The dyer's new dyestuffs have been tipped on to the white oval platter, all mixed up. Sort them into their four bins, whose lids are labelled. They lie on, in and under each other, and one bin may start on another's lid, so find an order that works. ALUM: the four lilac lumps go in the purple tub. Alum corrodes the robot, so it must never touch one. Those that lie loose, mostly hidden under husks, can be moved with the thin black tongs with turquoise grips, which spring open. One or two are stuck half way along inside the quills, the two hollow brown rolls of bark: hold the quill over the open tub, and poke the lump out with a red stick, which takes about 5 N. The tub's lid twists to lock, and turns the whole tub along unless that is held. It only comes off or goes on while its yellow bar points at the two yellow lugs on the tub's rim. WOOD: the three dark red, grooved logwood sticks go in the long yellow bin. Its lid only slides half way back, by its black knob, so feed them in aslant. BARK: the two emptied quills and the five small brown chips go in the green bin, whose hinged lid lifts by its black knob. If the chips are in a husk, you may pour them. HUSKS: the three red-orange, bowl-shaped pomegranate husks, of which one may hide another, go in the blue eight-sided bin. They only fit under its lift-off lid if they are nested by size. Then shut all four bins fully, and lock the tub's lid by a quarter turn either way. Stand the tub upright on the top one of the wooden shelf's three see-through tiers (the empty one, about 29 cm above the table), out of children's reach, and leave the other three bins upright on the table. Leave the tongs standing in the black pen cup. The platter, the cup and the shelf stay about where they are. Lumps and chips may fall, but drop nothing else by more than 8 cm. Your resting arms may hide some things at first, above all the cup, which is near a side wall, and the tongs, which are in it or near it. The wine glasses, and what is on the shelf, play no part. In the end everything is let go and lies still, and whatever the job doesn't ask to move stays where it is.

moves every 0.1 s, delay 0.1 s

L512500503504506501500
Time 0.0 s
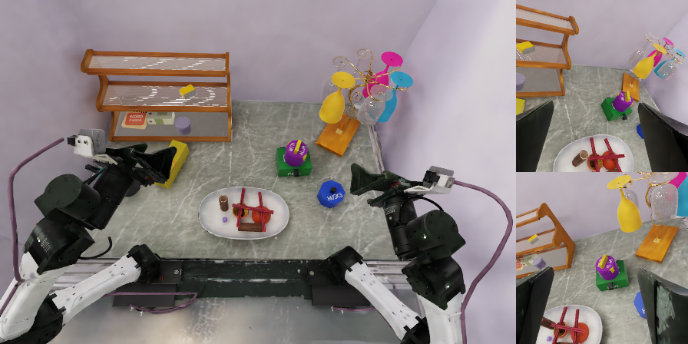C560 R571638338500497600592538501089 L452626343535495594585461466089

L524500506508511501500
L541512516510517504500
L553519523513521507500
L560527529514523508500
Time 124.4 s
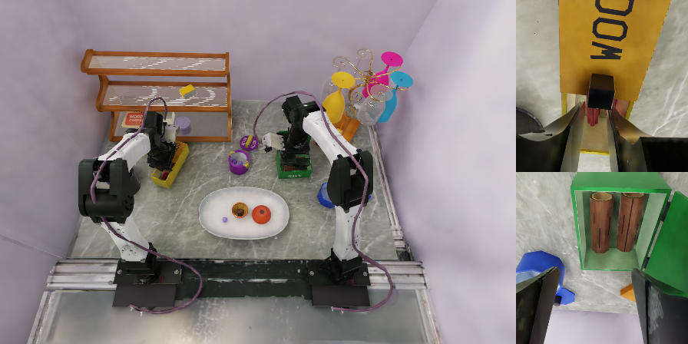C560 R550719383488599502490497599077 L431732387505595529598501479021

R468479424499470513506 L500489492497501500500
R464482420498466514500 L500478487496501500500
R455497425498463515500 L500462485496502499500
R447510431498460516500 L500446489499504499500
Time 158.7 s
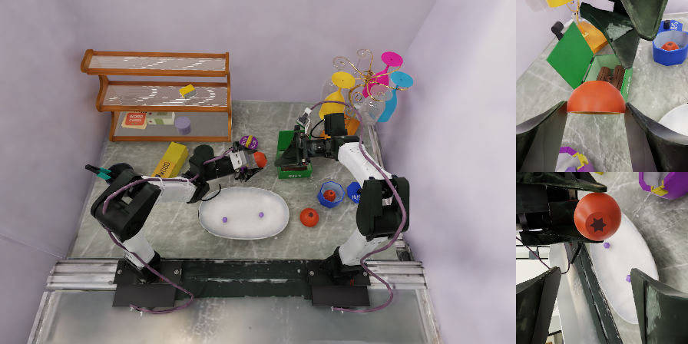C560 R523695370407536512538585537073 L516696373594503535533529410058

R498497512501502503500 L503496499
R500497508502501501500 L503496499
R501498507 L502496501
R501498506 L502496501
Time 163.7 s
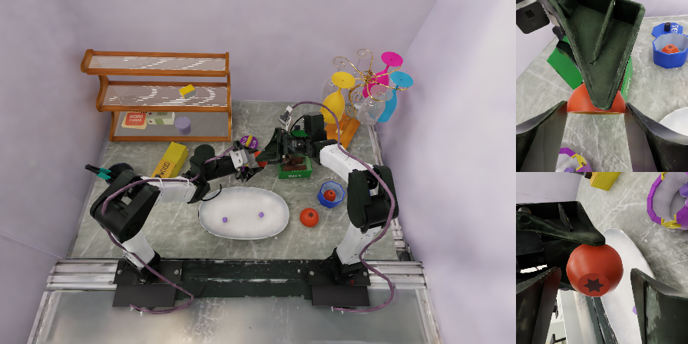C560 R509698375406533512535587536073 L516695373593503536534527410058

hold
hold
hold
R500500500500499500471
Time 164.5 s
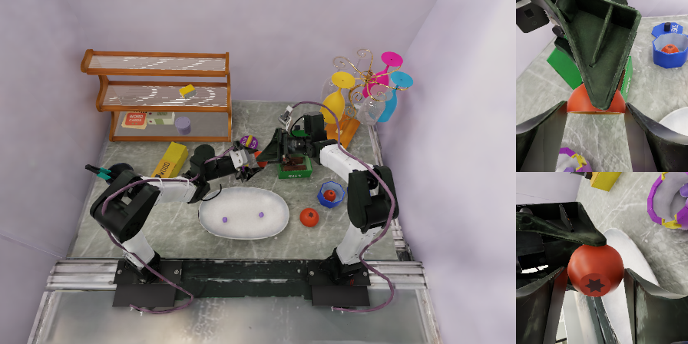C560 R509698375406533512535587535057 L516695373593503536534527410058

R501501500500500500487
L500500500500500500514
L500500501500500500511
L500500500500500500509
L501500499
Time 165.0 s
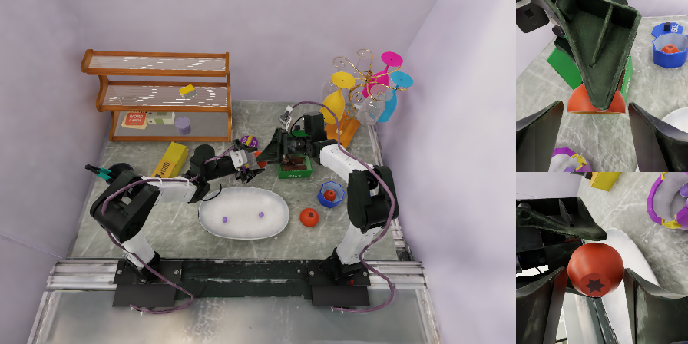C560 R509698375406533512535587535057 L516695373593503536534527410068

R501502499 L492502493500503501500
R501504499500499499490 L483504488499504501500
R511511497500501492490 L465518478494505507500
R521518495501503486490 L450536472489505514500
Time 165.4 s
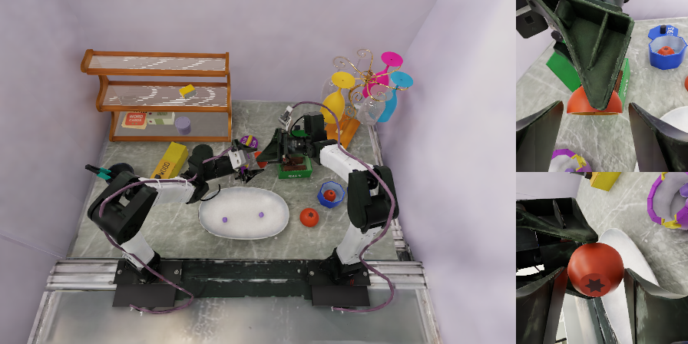C560 R509699374406533512535587536057 L514693371594502534532528410068

R548525489502504473490 L436545469483505522500
R571526484505505463490 L430548467479505528500
R590525484507506456490 L427536470480504530500
R598526482508506452490 L426527472481504530500
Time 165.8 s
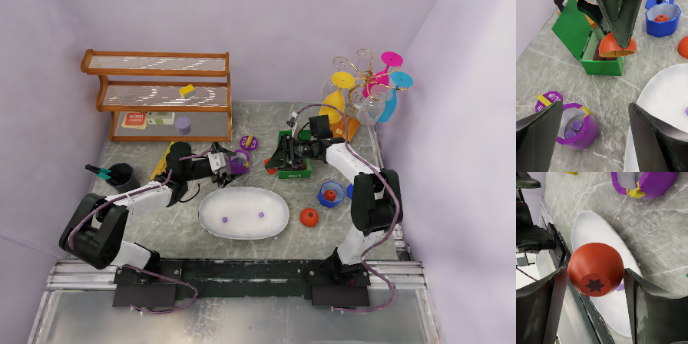C560 R521706372417553517555576535057 L496696367592517534529528408068

R599532478505506450490 L425519474481504530479
R600538475502507449490 L420517473481504531479
R601537476501508450490 L410526470477503536484
R601535477501509451490 L402533468474502540500
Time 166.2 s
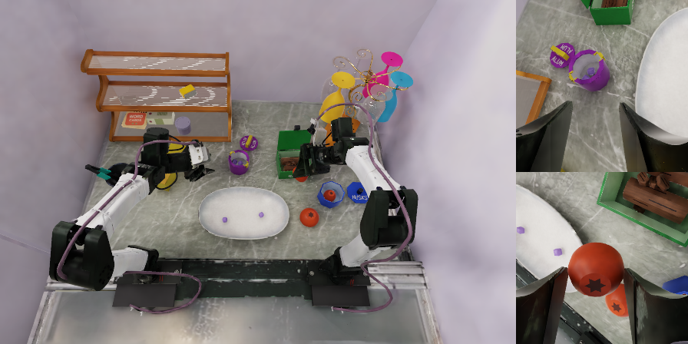C560 R548714368449581529585541533057 L475695368584541536525530408048

R594527486504510455490 L396532468473502542500
R586521492506509459490 L391531468471502543500
R560514497505507472490 L394528465470503542500
R538509500504505482490 L401523463471504539500
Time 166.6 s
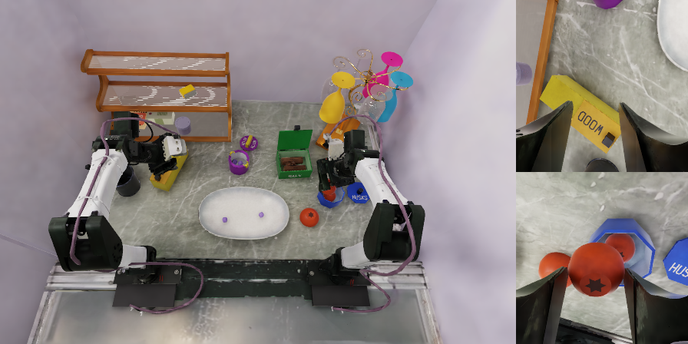C560 R575725361491594534597501525057 L441698370557575534521526406047

R518505502502503491490 L405518464472504537500
R507504501500501496490 L403515468473502536500
R500501501499501500490 L404512471474501534500
R496500502499501502490 L405511473474500533500
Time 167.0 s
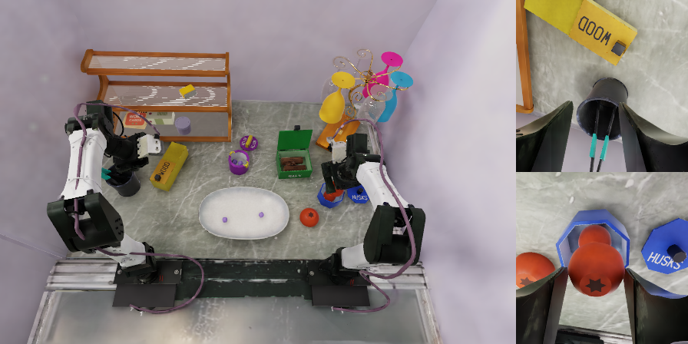C560 R578726361496594535597495524057 L416700369530592524516520403047

R497500502 L415510475475499529500
R497500502 L425510476477499525500
R498500502 L455511481483499514500
R498500502 L480512486488499505500
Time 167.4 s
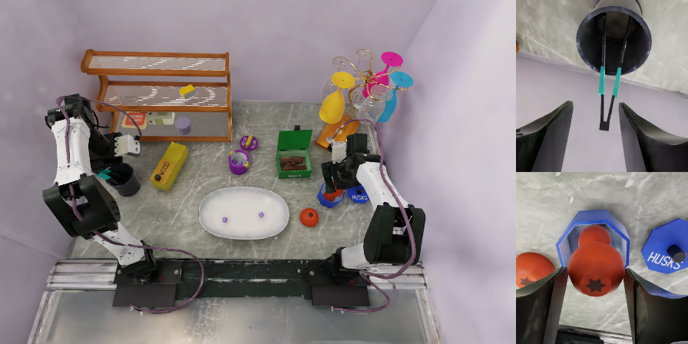C560 R578726361496594535597495524057 L390701368501599514516513402047

R498500502 L496511488490500500500
R498500502 L501510489491500498500
R498500502 L501510489491500498500
R498500501 L501510489491500498500
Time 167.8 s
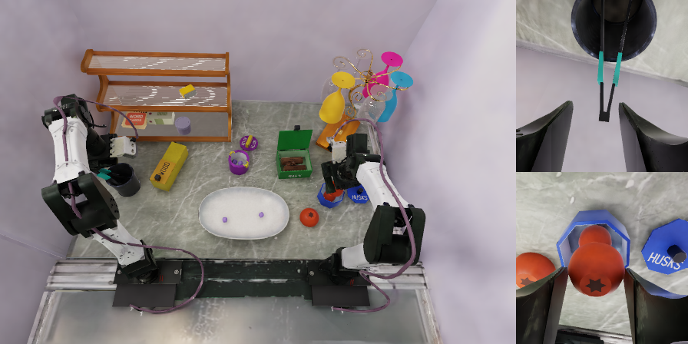C560 R578726362496594535597496524057 L387701367498599512516512402047

L501510489491500498500
L501510489491500498500
L501510490492500498500
L501507490493500499500
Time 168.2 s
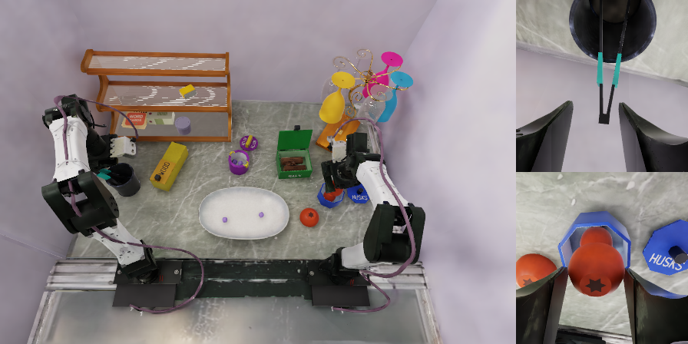C560 R578726362495594534597497523057 L387703367498600509516509402047

L501503492496500499500
L501500495
L501500497
hold
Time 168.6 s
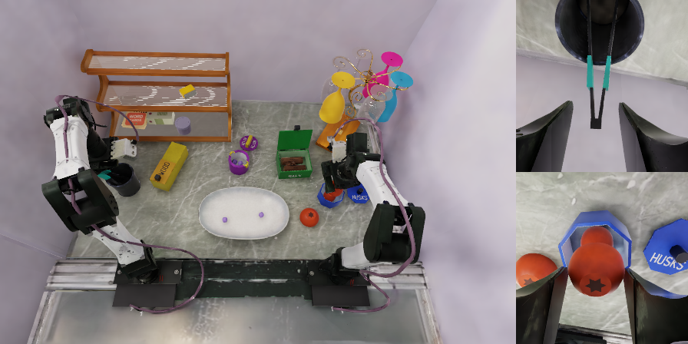C560 R578726362495594534597497523057 L388704365499600504516504401047

hold
hold
R498507500501485501490 L498510505
R495515500502470502490 L498520509501499500500
R496521500502469502490 L498532509500498499500
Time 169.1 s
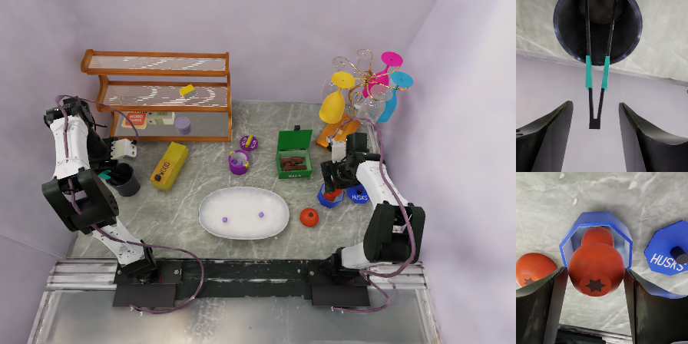C560 R577726362493594534596498527057 L388704364499600504516504401047

R498526499502473501490 L500542508498498498500
R500525497501484500490 L501539505498498498500
R501521498501492499490 L501531504
R502515498501497499490 L501520502501499500500
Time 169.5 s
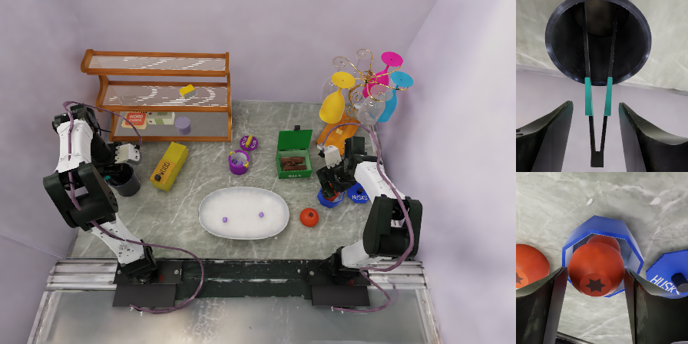C560 R576732360484594531588500547057 L387713365501600501516501401047

R504510498501500498490 L501514501
R504505498 L502507500
R504501498 L502501499
R504501498 L502500499
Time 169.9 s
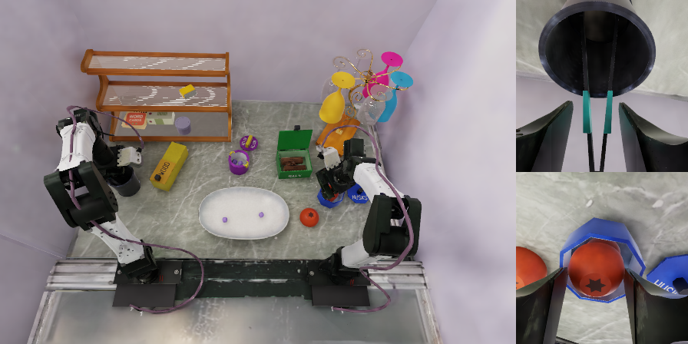C560 R576733360484594531588499548057 L387717365501600501516501401047

R504501498 L502500499
R504501498 L502500499
R504501498 L502500499
R504501498 L502500499
R504501498 L502500499
R503501498
R503501498 L501498501
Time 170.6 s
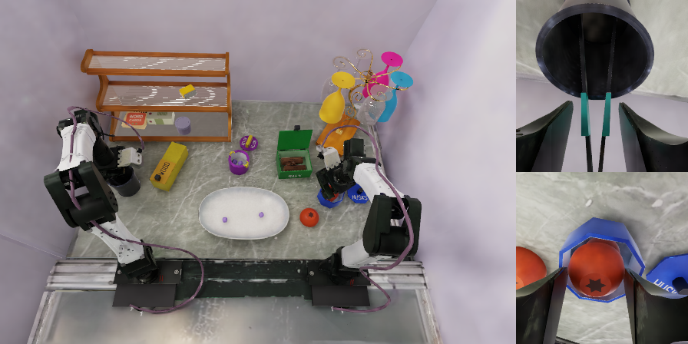C560 R577733360485594531588499548057 L388717365501600501516500401047

R502500498 L501497501
L501498501
hold
hold
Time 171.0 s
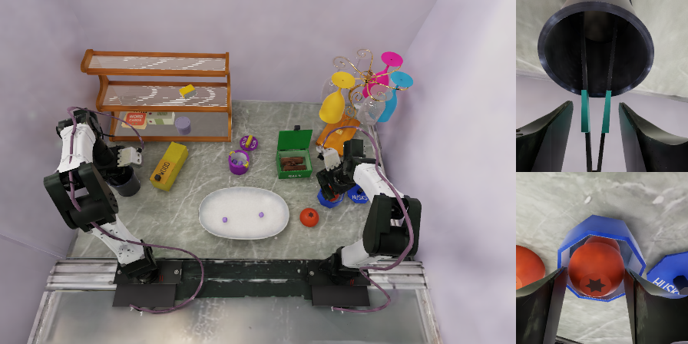C560 R577734360485594531588498548057 L388717365500600502517502401047

hold
hold
hold
hold
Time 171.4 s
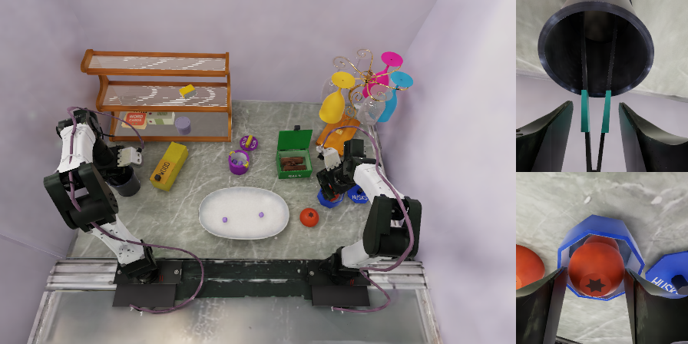C560 R577733360486594531588498548057 L388717365500600502517502402047

R500501500500500500514 L500501500499501499460
R500501500500500500506 L500500500499501500460
R500499497498500500505 L500501500499501500466
R499498493496500500500 L501501501499501500487
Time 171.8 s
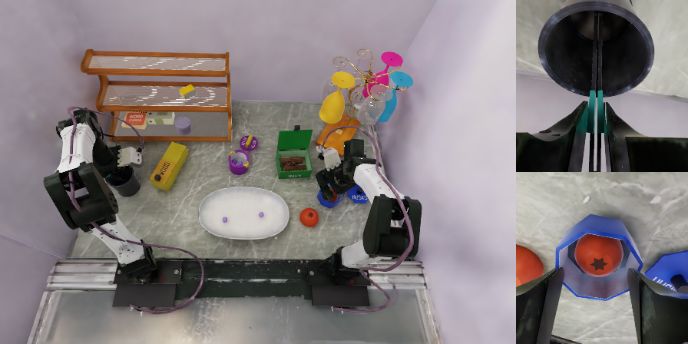C560 R577734360486594531588497548064 L388717365500600502517502402014

R498484489496498501500 L500501500499500500487
R497469487495496501500 L499501500499500500487
R483457480498479502500 L498499499498499501490
R470452474501463504500 L497498497497498503490
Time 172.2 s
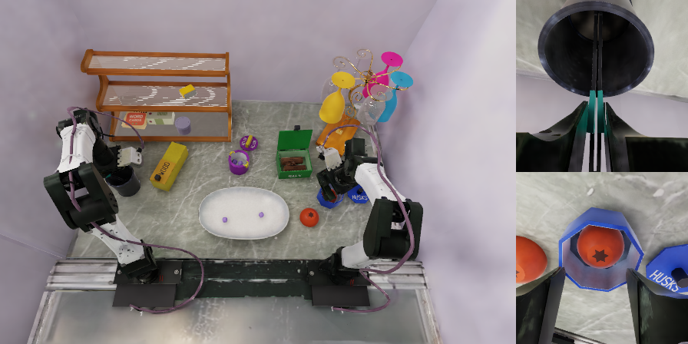C560 R578729358486594529587497550063 L388717365500600502517502402014

R454474457502445506500 L499489495496497509490
R444495443500433507500 L501481494495496516490
R444519439498434506500 L503468493496496520490
R448533439496440505500 L503455491499496522490
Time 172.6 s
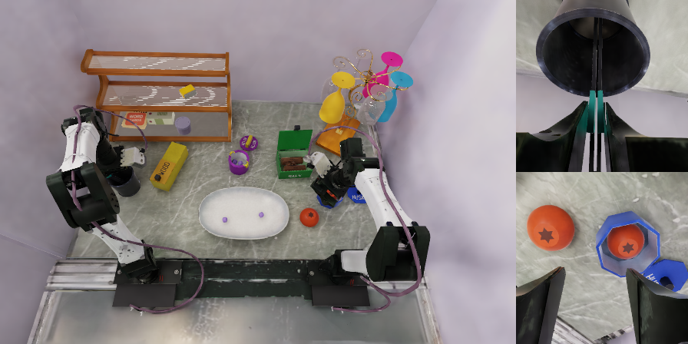C560 R569721348472593525554494584063 L389716364494600498517499401014

R464526462497461504521 L501444489504496521490
R477513485500480504521 L501439488507496520490
R490502502501495503516 L502439486508496517490
R497499505500501501500 L502441485509497515490
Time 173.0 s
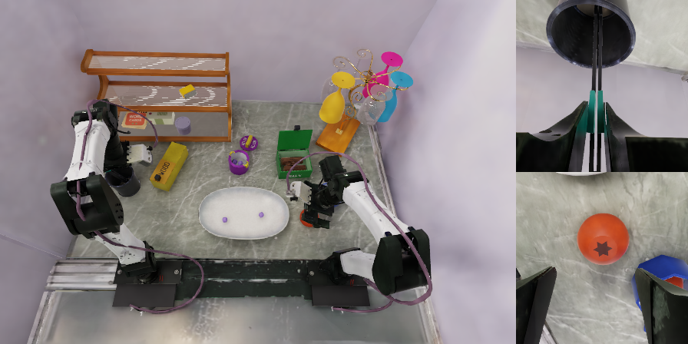C560 R561729337464593510518497598084 L393701363476597502517506402014

R499499501498502501500 L502446487509497512490
R499499500497502501500 L502449488510498511490
R499499500497502501500 L499467494508498507490
R498499500497502501500 L497484500506499503490
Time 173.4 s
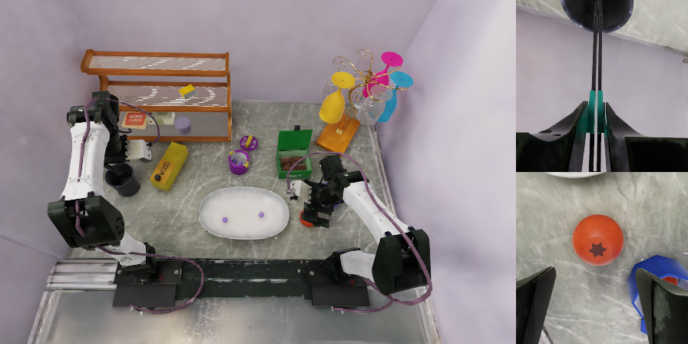C560 R561729338464593510518496598084 L395689361469594510515516402014

R498499500497502501500 L495494501503499502490
R498499500497502501500 L495497503502499502490
R498499500497501501500 L495497503502499502490
R498498499 L495497503502499502490
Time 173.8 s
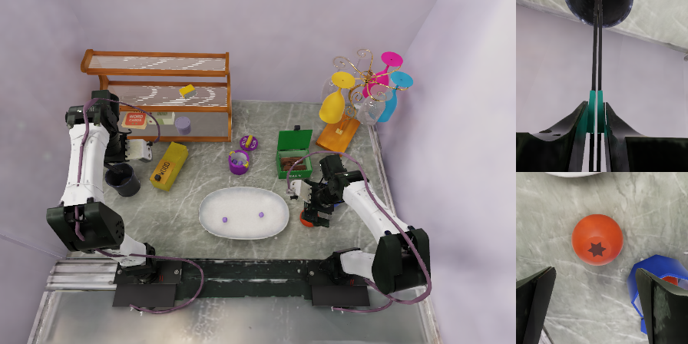C560 R561728338465593510518497598084 L395687360468594512515517403014

R498499498 L495497503502499502490
R498499497 L495497503
R498500497 L495497503502499502490
R498500498 L495497503
